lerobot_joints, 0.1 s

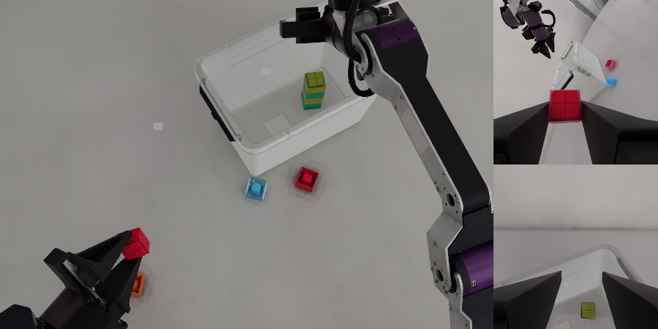R joints 17 131 132 -44 7 12, 589 -133 243, 72 11 -68, 8 -99 -7, 46. L joints -17 39 14 14 20 66, 256 153 219, 79 -59 -16, -39 -28 -88, 31. Camera 49 11 946, 40 -2 -92, -5 -100 0
{"right_j1.pos": 16.9, "right_j2.pos": 130.6, "right_j3.pos": 132.2, "right_j4.pos": -43.6, "right_j5.pos": 6.6, "right_j6.pos": 11.9, "right_grip.pos": 51, "left_j1.pos": -16.7, "left_j2.pos": 38.8, "left_j3.pos": 14.2, "left_j4.pos": 13.9, "left_j5.pos": 20.0, "left_j6.pos": 66.4, "left_grip.pos": 35}

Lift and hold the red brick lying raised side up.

{"right_j1.pos": 17.2, "right_j2.pos": 127.9, "right_j3.pos": 132.1, "right_j4.pos": -42.1, "right_j5.pos": 6.5, "right_j6.pos": 11.7, "right_grip.pos": 52, "left_j1.pos": -13.5, "left_j2.pos": 37.5, "left_j3.pos": 14.6, "left_j4.pos": 16.5, "left_j5.pos": 25.0, "left_j6.pos": 71.2, "left_grip.pos": 0}
